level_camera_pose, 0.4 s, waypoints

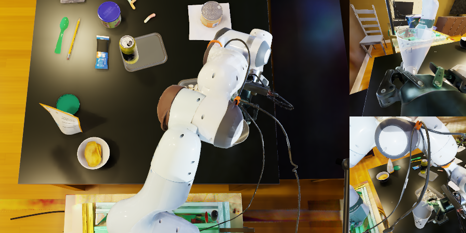R 203 1330 305, -29 40 -87, -95 0 32, 87. Camera 1416, 0 97 25, 100 0 0
R551832326471540413405500532087

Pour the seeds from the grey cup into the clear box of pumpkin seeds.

R551833319475542413404500528088
